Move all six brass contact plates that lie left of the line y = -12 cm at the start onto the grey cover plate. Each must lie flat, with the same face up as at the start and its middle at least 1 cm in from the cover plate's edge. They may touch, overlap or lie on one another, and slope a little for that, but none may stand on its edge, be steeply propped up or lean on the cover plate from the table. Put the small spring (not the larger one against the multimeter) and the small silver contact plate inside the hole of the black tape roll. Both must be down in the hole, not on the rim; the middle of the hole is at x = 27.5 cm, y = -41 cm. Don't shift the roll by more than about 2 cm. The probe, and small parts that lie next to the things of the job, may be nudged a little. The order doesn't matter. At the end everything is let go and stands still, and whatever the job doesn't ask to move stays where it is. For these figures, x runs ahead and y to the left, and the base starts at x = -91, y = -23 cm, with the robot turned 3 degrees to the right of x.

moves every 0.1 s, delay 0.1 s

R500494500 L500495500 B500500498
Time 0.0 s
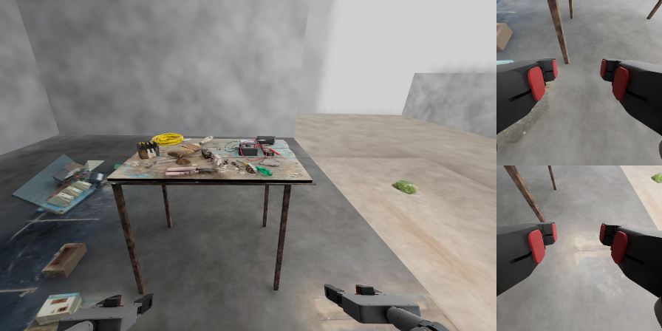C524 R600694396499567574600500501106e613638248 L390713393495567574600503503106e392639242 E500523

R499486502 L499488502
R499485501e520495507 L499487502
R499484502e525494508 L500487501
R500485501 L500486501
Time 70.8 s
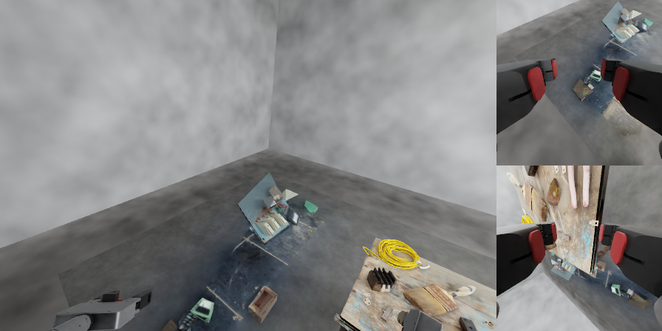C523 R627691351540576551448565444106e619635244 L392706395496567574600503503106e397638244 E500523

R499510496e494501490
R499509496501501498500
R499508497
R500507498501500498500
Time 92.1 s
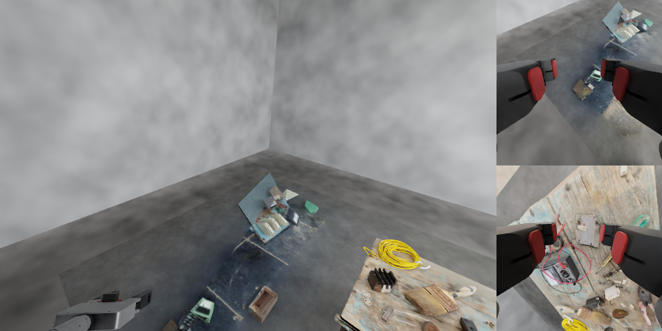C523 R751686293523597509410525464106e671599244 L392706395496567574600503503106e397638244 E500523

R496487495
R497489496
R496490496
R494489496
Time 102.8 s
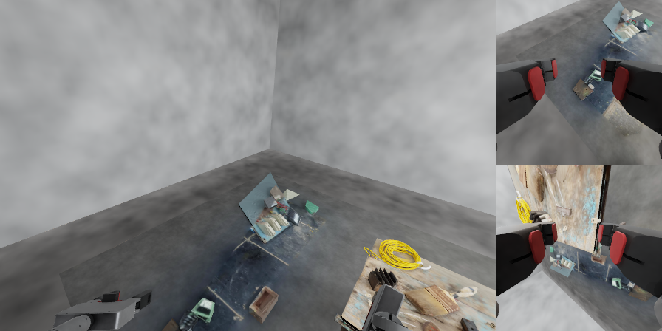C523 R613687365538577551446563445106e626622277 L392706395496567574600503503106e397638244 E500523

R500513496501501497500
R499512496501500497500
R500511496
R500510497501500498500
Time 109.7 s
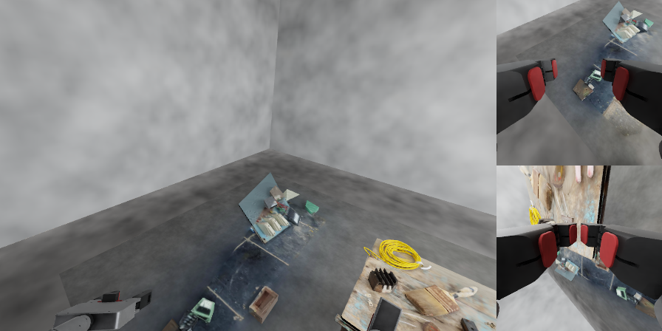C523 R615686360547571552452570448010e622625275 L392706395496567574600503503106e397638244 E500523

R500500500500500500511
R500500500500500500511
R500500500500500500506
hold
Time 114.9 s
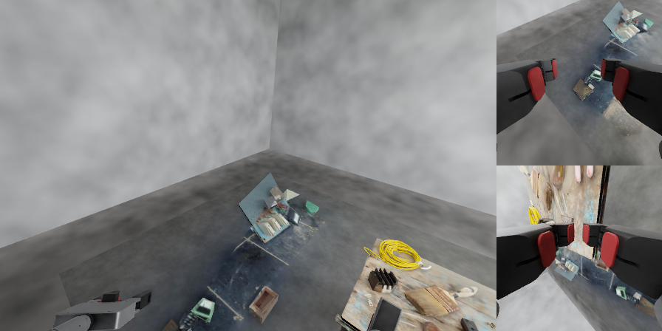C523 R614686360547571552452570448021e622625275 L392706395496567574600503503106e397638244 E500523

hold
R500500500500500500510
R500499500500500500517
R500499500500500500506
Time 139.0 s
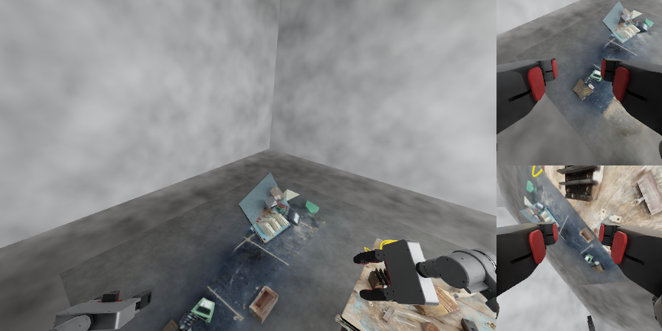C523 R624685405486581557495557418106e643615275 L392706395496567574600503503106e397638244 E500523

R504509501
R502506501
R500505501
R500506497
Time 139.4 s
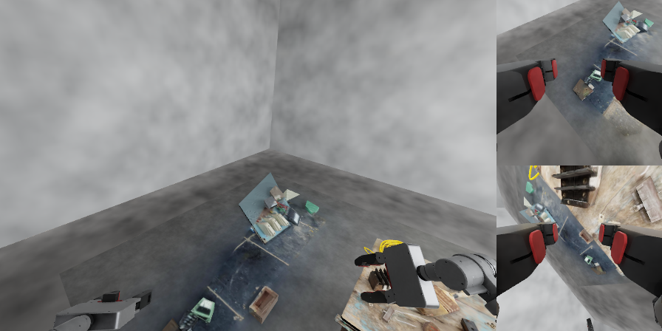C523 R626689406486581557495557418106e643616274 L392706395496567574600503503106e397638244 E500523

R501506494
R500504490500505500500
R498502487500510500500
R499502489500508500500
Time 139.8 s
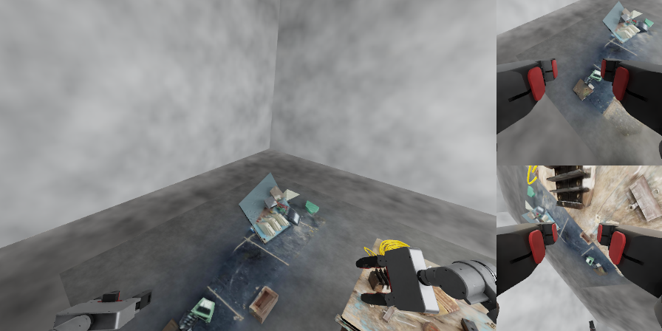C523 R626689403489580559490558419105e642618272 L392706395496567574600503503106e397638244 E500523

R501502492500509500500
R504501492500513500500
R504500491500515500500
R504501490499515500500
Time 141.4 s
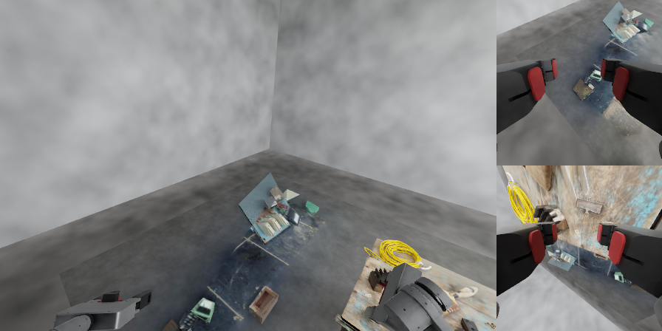C523 R630690385526580554444558441105e622630266 L392706395496567574600503503106e397638244 E500523

R497500487
R497501487
R497501488
R497500489
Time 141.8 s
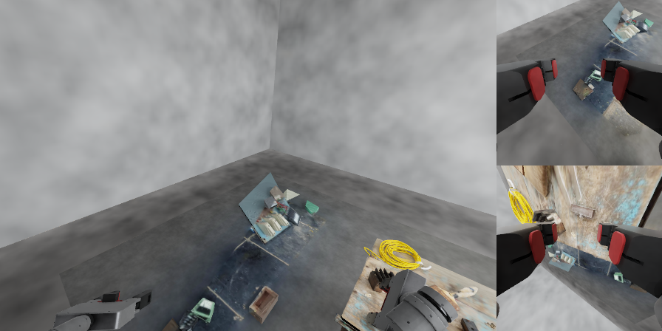C523 R628690380526580554443558441106e621631263 L392706395496567574600503503106e397638244 E500523

R497500490
R499501494
R498501495
R497500494
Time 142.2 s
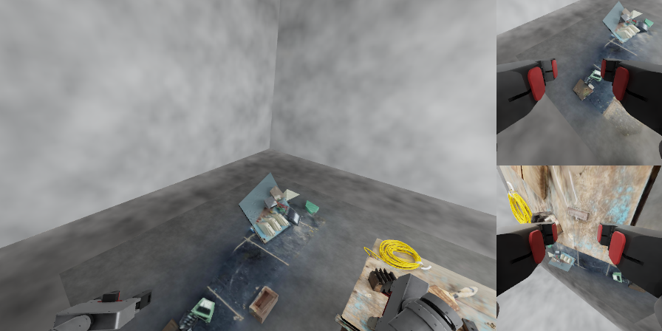C523 R628690377526580554443558441106e621632261 L392706395496567574600503503106e397638244 E500523

R497500493
R497500494
R497501495
R498501495
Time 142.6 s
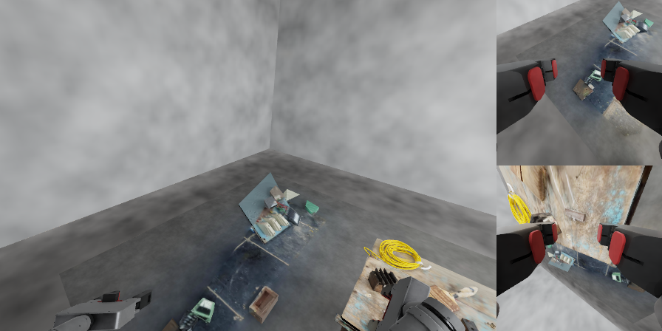C523 R626690374526580554444558441106e621633259 L392706395496567574600503503106e397638244 E500523

R498500496
R498500496
R498500496
R498501496
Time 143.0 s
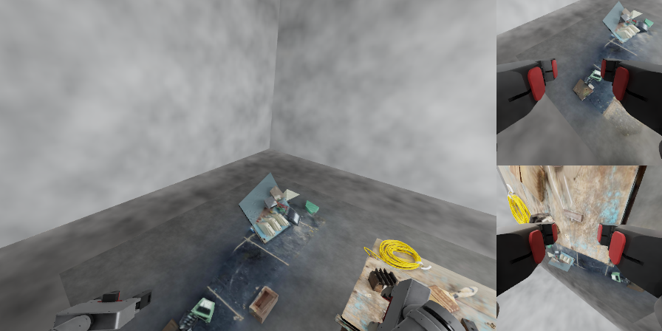C523 R626690373526580553444558441106e620633258 L392706395496567574600503503106e397638244 E500523

R498501496
R498500496
R498500496
R499500497
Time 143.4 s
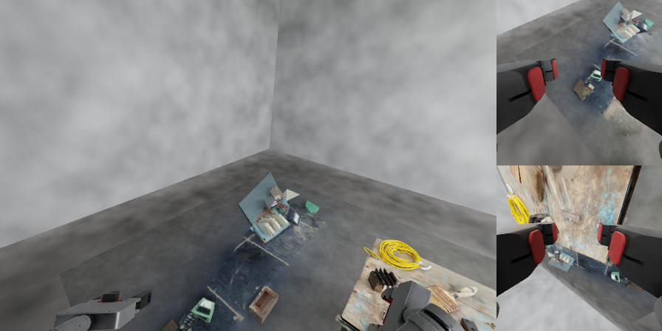C523 R625690371526580553444558441106e620633256 L392706395496567574600503503106e397638244 E500523

R499501497
R499500497
R499500497
R498500498
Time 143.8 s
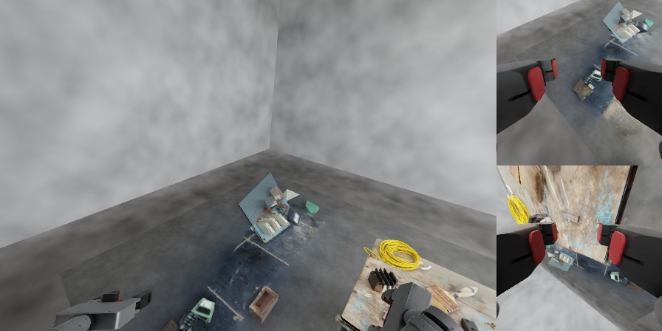C523 R624690370526580553444558441106e620634256 L392706395496567574600503503106e397638244 E500523

R499501498
hold
hold
hold
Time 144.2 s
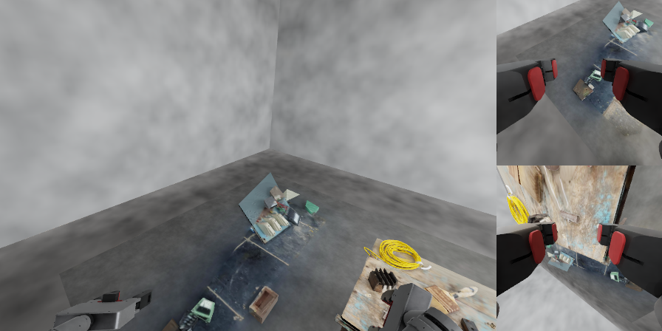C523 R624690370526580553444558441106e620634256 L392706395496567574600503503106e397638244 E500523

hold
R500495501
R500490501
R500494503
R499497506
R499498506
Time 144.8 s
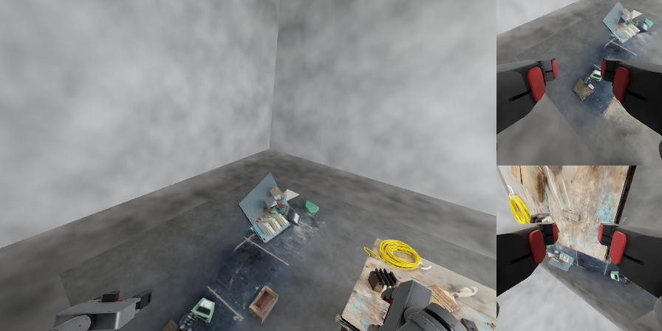C523 R624688370526580553443557441106e619633257 L392706395496567574600503503106e397638244 E500523

R499498505
R499498505
R500499505
R500499504
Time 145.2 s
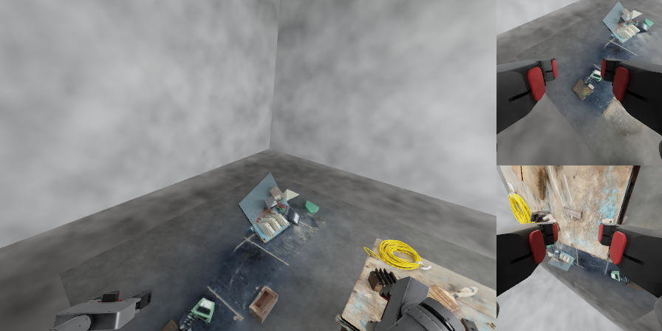C523 R623687372526581553443557441106e619633260 L392706395496567574600503503106e397638244 E500523

R499498504
R499498504
R499499503
R500499503
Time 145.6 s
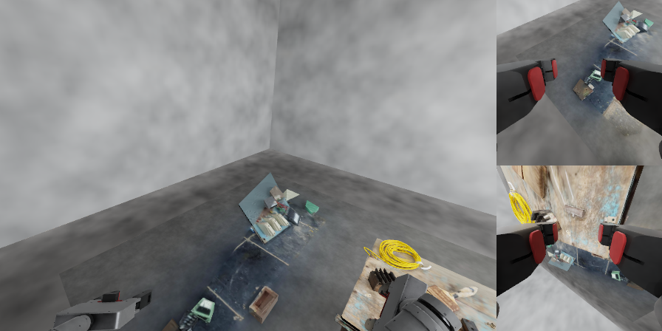C523 R623687374526581553443557441106e618632261 L392706395496567574600503503106e397638244 E500523

R500499504
R499499504
R499499504
R500499504
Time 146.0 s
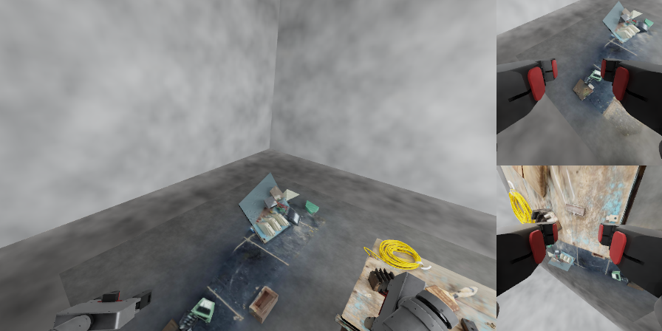C523 R623687375526581553443557441106e618632263 L392706395496567574600503503106e397638244 E500523

R500499504
R499499502
hold
hold
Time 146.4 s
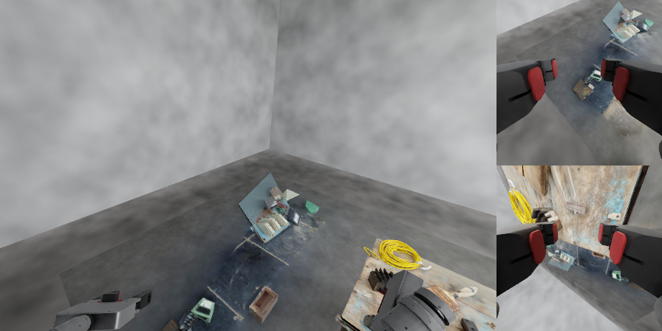C523 R623686377526581553443557441106e618632263 L392706395496567574600503503106e397638244 E500523

hold
R504501499
R507503497
R507504496
R506503496
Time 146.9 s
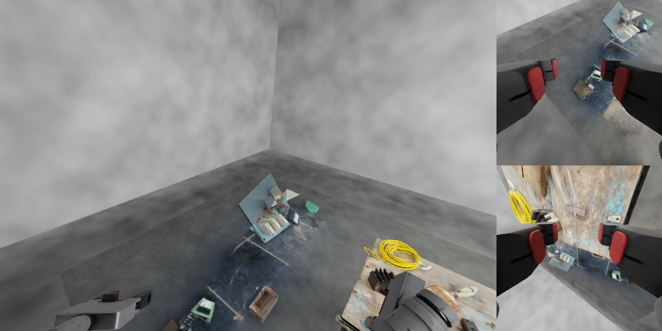C523 R625688376526581553443557441106e619632262 L392706395496567574600503503106e397638244 E500523

R502504498
R500505499
R499505499
R499505498
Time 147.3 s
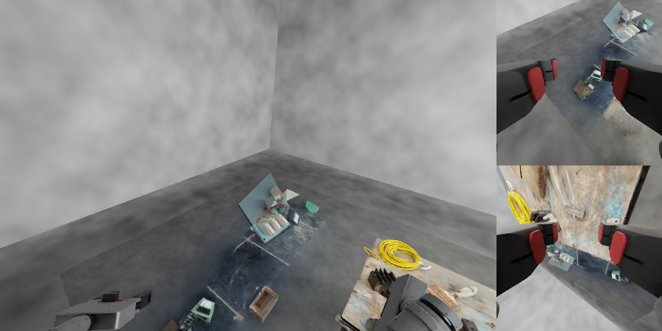C523 R625689375526581553443557441106e620632260 L392706395496567574600503503106e397638244 E500523

R499504498
R499503498
R498501498
R497500497
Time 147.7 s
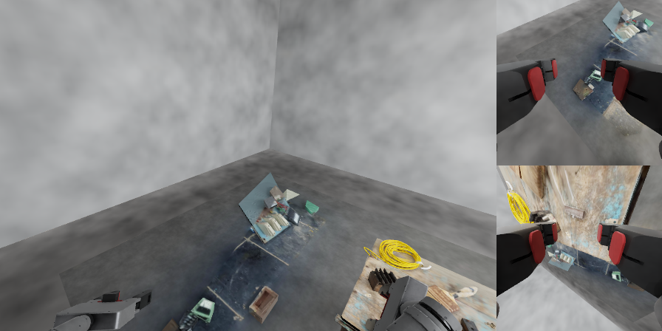C523 R625689375526580554443558441105e620633259 L392706395496567574600503503106e397638244 E500523

R497501496
R498501497
R497500497
R498500497
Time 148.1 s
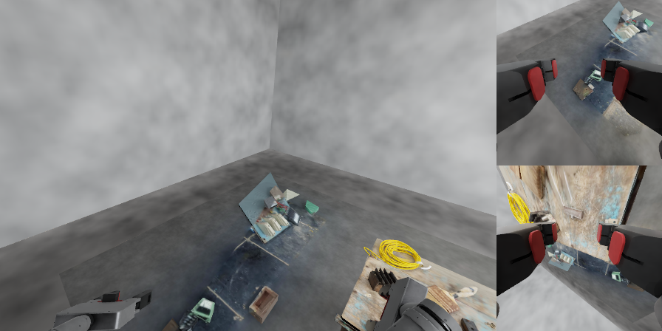C523 R624689374526580554444558441105e619633259 L392706395496567574600503503106e397638244 E500523

R498500498
R498501497
R497501497
R497500497
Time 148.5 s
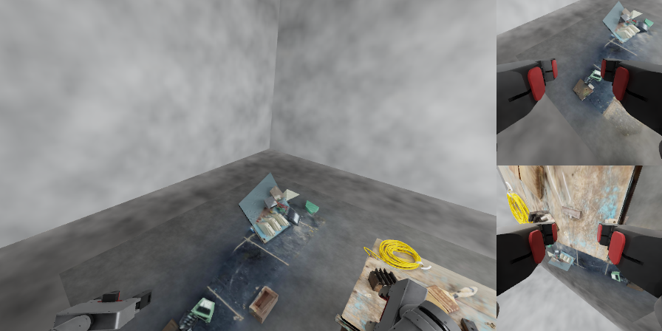C523 R623689373526580554444558441105e619633258 L392706395496567574600503503106e397638244 E500523

R497500496
R498501497
R500501499
hold
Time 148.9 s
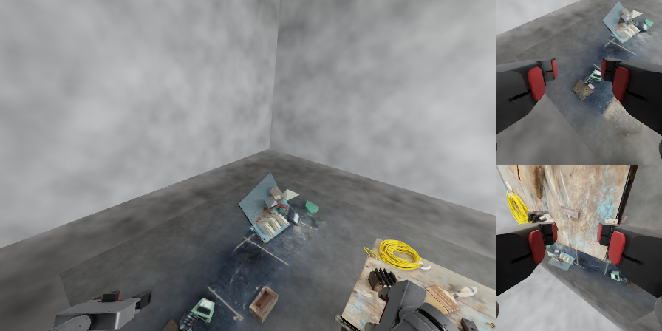C523 R622690372526580554444558441105e618633258 L392706395496567574600503503106e397638244 E500523

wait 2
R499500499
hold
R500498499
R500495499
R499492500
R499491500
R495494497500501498500
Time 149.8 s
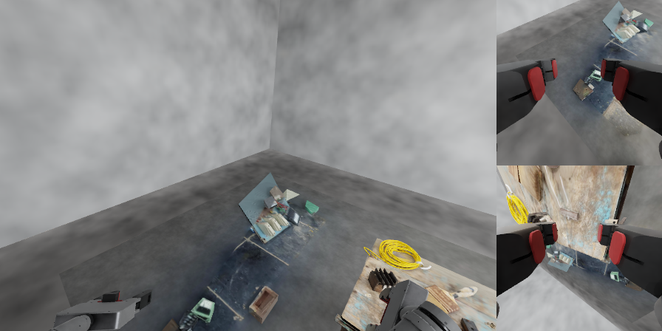C523 R622689371526581553443557441106e618633258 L392706395496567574600503503106e397638244 E500523

R491497494500501496500
R488497492501501495500
R489497492501502495500
R489497492500502496500
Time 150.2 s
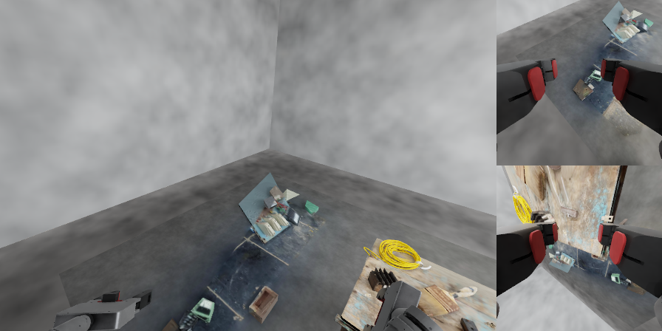C523 R618687368532579553446561442106e613634259 L392706395496567574600503503106e397638244 E500523

R489497492500502496500
R489498492501501495500
R493498496501501497500
R499505497500501498500
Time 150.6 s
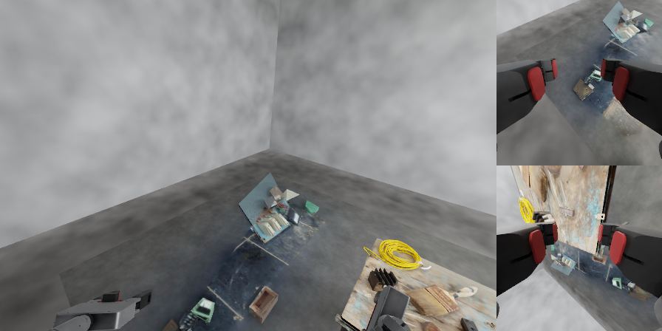C523 R613686364538576552448564443106e608634258 L392706395496567574600503503106e397638244 E500523

R503510497
R504511497501501498500
R503511497501501497500
R502510497
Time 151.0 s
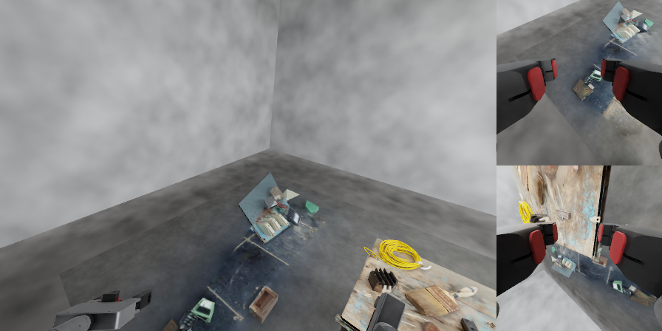C523 R615691363541575552449566445106e608635256 L392706395496567574600503503106e397638244 E500523

R502508498501501499500
R502507498501501498500
R502507498
R502506499
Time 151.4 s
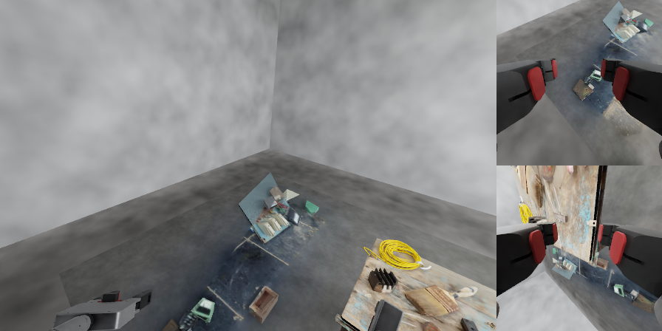C523 R615694362543574552450567446106e608635254 L392706395496567574600503503106e397638244 E500523

R502505499501501499500
R501502499
R500502499
R500503499500500499500
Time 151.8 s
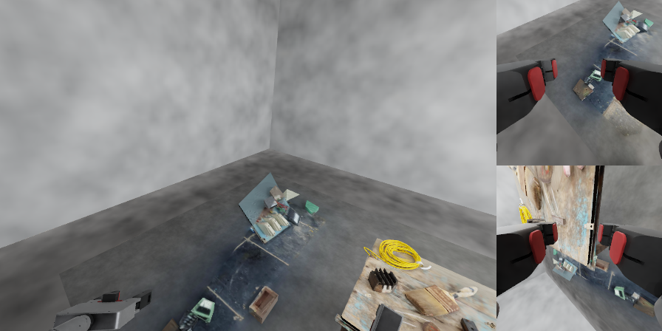C523 R616696362544573552450568447106e608636252 L392706395496567574600503503106e397638244 E500523

R501504500
R501503500
R501502499501500499500
R501502499
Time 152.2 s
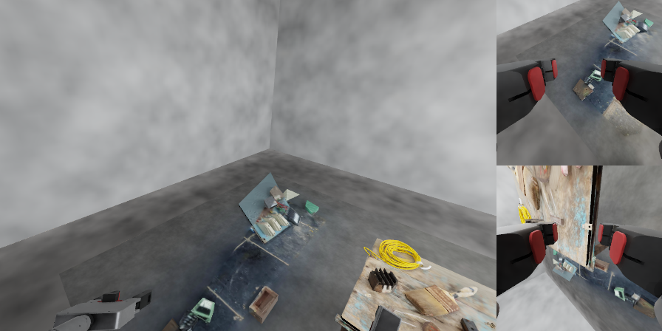C523 R616698361545572552451569447106e608636252 L392706395496567574600503503106e397638244 E500523

R501503500
R501503500500501499500
R500502500
R500503499
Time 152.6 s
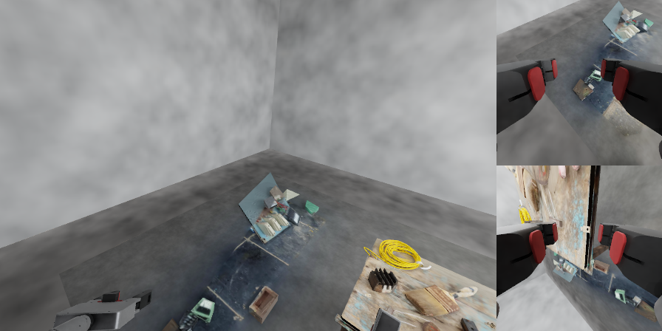C523 R617700360547572552451570447106e608636251 L392706395496567574600503503106e397638244 E500523

R501502499
R501502499501500499500
R500503500
R500502500
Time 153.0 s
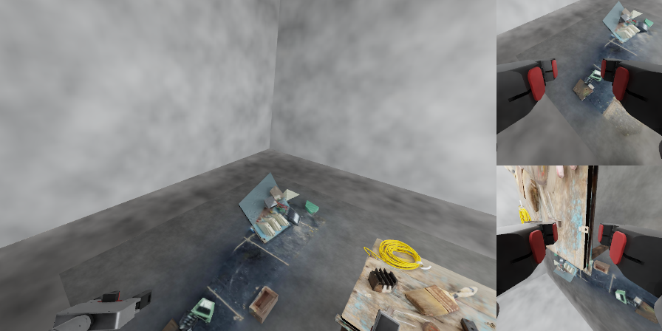C523 R617701360547571552451570448106e608636251 L392706395496567574600503503106e397638244 E500523

hold
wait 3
R502500500500500499460
R504500498500500499460
R502500499500500500460
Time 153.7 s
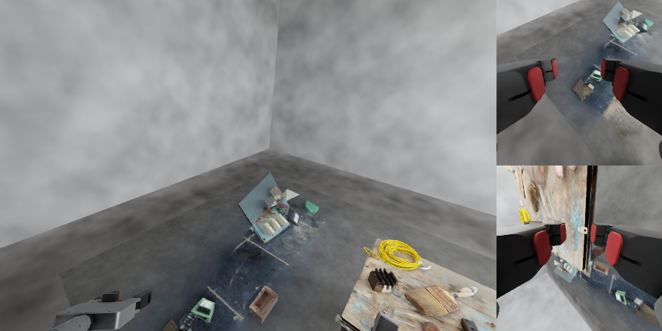C523 R618702360548571552452571448058e608636250 L392706395496567574600503503106e397638244 E500523

R501500500500500500460
R500500500500500500495
R500500500500500500483
R503499503
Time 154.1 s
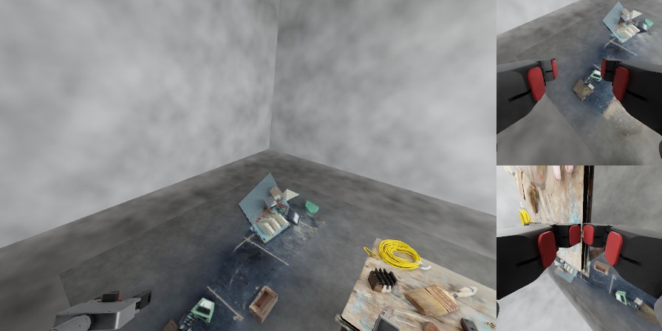C523 R617702359547571553452571449002e608636249 L392706395496567574600503503106e397638244 E500523

hold
hold
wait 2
R499493499
R499488499
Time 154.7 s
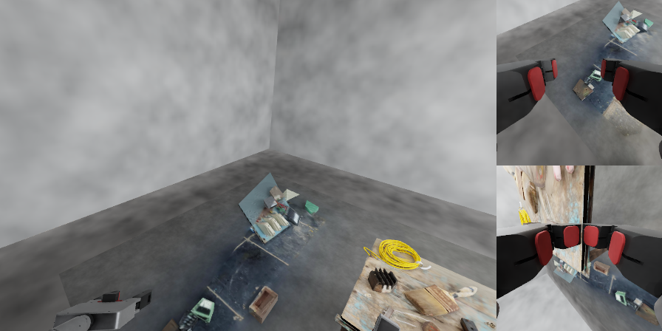C523 R618702358548571552452571448001e608636250 L392706395496567574600503503106e397638244 E500523

R499486499
R499488499
R500488500
R501487500
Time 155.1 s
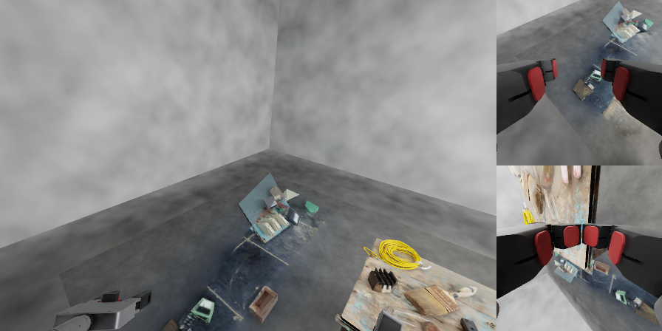C523 R618697358548571552452571448001e607636250 L392706395496567574600503503106e397638244 E500523

R500486501
R500486501
R500486501
R500489500
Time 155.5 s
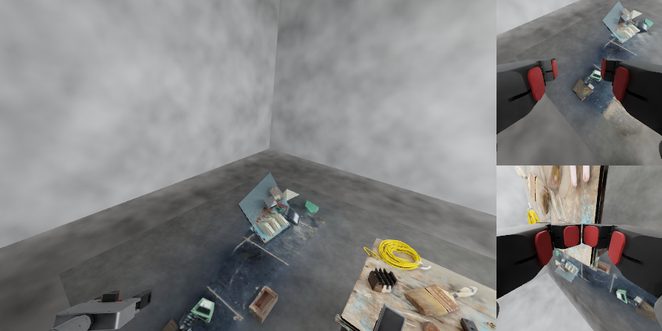C523 R618691359548570552452571448001e607636252 L392706395496567574600503503106e397638244 E500523

R500495500
hold
hold
hold
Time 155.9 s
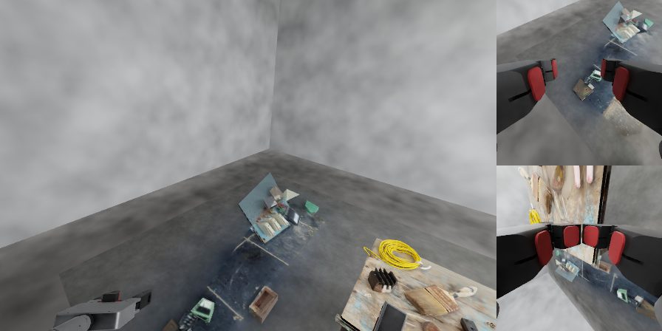C523 R618689359548570552452571448001e607636253 L392706395496567574600503503106e397638244 E500523

hold
R505500500e501500500
R518500501499502498500e504499502
R535499501497503496500e507499505
R552498501496505495500e512498506
R566496499495506495500e516497507
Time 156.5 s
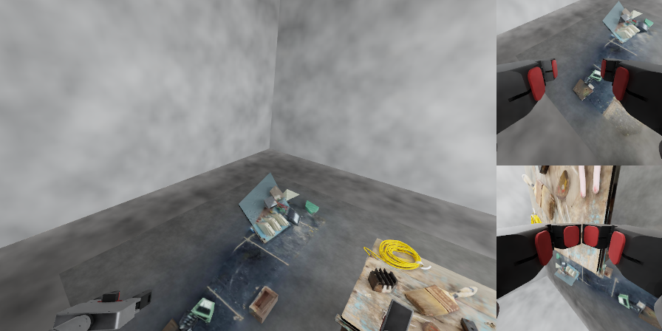C523 R631688359553570548453571448001e610635254 L392706395496567574600503503106e397638244 E500523

R579495495494507495500e519497507
R589493490494509495500e521496508
R594492484493510496500e523494509
R597491476492511497500e524493510
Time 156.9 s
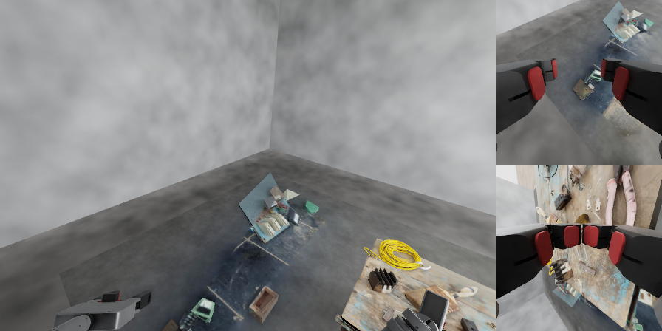C523 R669686355563570533452569446001e618633258 L392706395496567574600503503106e397638244 E500523

R597490469492511499500e524492509
R593490463493511501500e524492508
R587493458494511503500e524491507
R579496453496511506500e524490506
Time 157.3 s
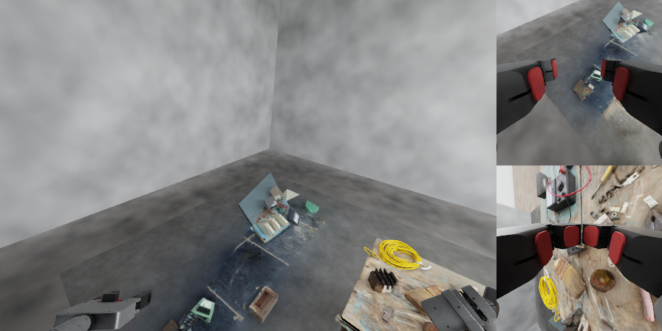C523 R709683339567573514442562447001e628630262 L392706395496567574600503503106e397638244 E500523

R569499452498510508500e523490506
R559502452499509509500e521490506
R548505455500507510500e519490506
R538509460502506510500e518490505
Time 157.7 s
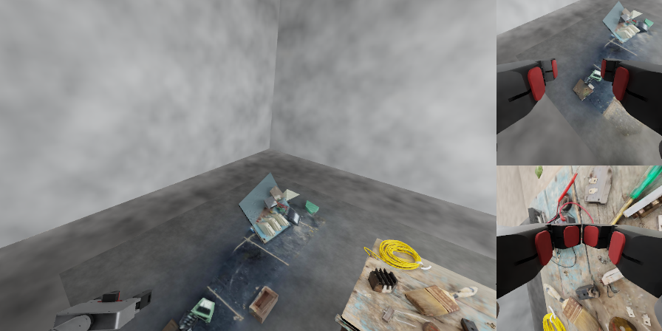C523 R735684319557582504428552454002e637626264 L392706395496567574600503503106e397638244 E500523

R529511466504505510500e516491504
R521512473506504510500e514491504
R515511480507503510500e513491504
R509511486506502509500e511492503
